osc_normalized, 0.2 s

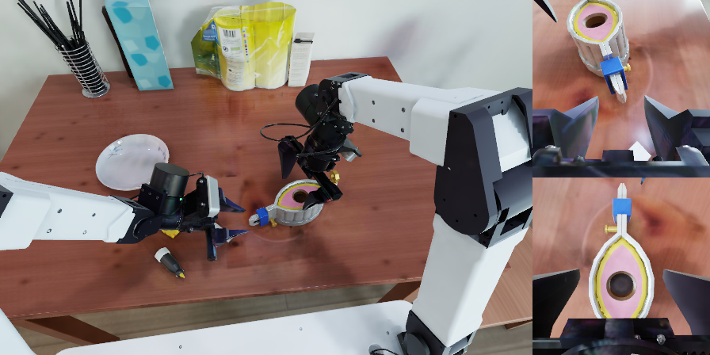R 316 -137 90, -12 32 -94, 94 34 0, 87. L 279 -18 48, 13 -82 -55, -99 -5 -16, 44. Camera -35 -37 623, 59 -6 -80, -11 -99 0

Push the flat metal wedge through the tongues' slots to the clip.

[0.035, -0.091, -0.018, -0.003, 0.001, -0.007, -1.00, -0.006, 0.011, 0.002, 0.087, -0.016, -0.056, 0.00]
